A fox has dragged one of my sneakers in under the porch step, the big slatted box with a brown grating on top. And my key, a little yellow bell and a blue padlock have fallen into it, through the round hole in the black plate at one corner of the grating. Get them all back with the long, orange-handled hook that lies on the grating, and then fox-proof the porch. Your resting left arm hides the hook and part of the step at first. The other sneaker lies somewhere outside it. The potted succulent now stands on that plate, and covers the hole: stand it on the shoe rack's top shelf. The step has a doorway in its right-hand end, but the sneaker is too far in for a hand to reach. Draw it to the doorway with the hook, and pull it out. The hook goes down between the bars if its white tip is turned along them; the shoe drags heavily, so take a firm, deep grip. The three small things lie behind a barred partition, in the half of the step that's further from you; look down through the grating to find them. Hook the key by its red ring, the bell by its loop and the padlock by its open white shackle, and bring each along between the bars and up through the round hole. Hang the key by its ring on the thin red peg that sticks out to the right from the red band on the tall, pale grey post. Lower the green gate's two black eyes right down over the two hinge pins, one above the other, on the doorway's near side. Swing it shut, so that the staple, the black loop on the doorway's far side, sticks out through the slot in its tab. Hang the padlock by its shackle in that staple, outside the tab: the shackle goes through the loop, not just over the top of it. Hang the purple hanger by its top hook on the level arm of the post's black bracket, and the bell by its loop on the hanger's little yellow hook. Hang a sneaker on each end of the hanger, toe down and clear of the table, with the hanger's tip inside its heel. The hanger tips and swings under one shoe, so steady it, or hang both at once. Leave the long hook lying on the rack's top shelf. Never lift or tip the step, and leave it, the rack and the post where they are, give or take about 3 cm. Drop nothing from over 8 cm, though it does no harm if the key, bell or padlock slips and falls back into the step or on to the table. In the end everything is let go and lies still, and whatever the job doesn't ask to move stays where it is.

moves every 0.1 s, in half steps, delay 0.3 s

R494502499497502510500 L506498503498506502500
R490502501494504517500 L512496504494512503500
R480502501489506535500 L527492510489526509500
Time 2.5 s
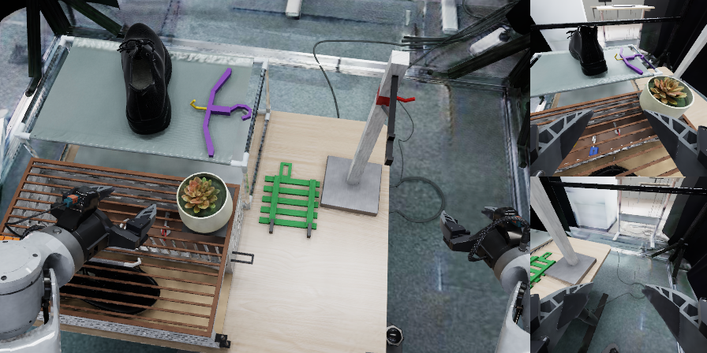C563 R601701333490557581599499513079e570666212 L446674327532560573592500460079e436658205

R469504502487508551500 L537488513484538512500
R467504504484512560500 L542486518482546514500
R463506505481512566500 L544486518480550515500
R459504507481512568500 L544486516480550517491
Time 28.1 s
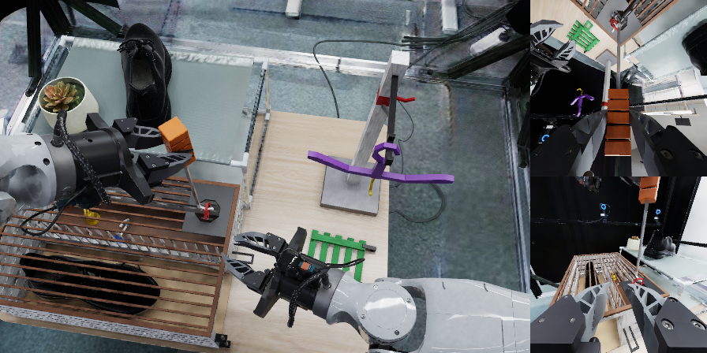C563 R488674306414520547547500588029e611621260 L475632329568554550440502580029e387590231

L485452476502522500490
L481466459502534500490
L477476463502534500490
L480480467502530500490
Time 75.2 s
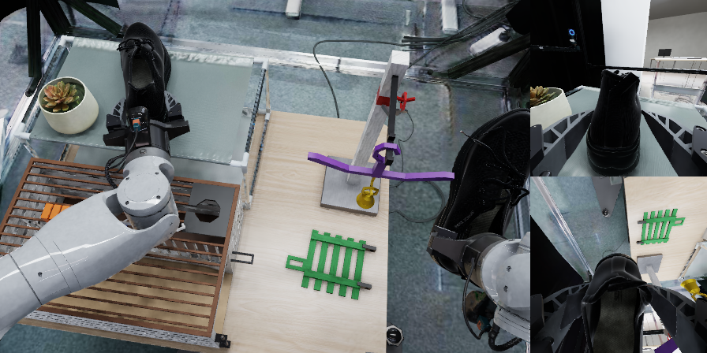C563 R582665305511587548405495530075e594539242 L446672380481520596598500519072e405635263

R581486529519476492500
R558492518511484495500
R525494511506492497500
R513494508
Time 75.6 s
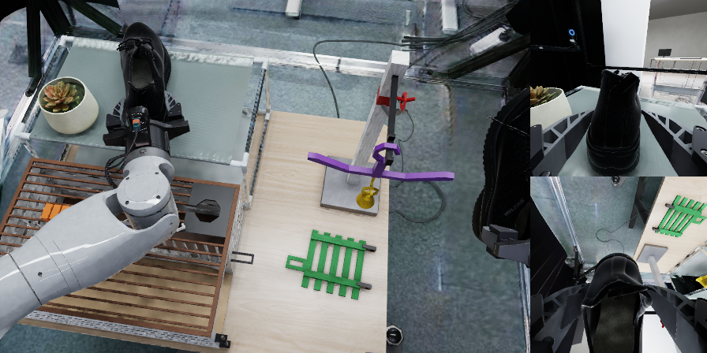C563 R601662311500577564400498503075e598540238 L446672380481520596598500519072e405635263

R499496506
R497494506
R497494506
R497494506
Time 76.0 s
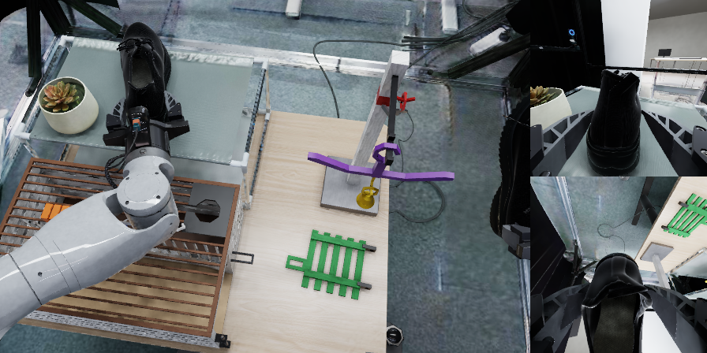C563 R607661313499575566400500498075e599541238 L446672380481520596598500519072e405635263

R497494506
R499496504
hold
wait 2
R496508487496496501490
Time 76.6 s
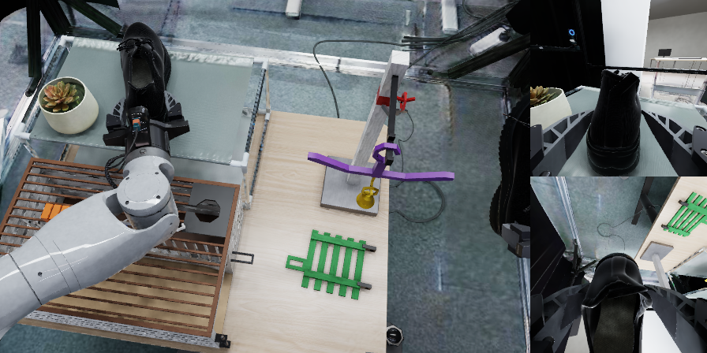C563 R607661313499575566400500498075e599541238 L446672380481520596598500519072e405635263

R492514473489494505490
R488534436477494507490
R483546413469490508490
R478558392462488509490
R477562384460488511490
R469570383457484508490
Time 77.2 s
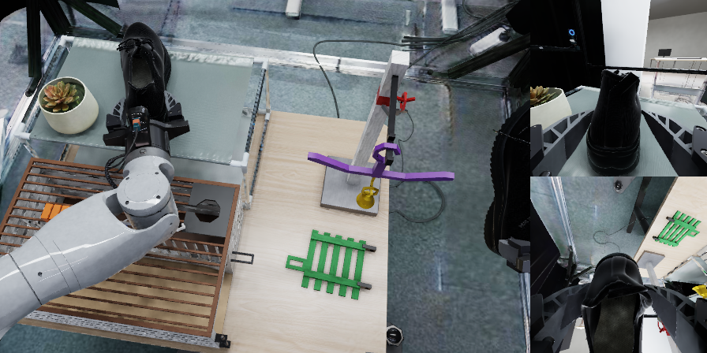C563 R604665305492581558400496493075e599541238 L446672380481520596598500519072e405635263

R463572386457478506490e487522567
R446572406462466499490e481530584
R436576421465456493490
R422570447473450490490
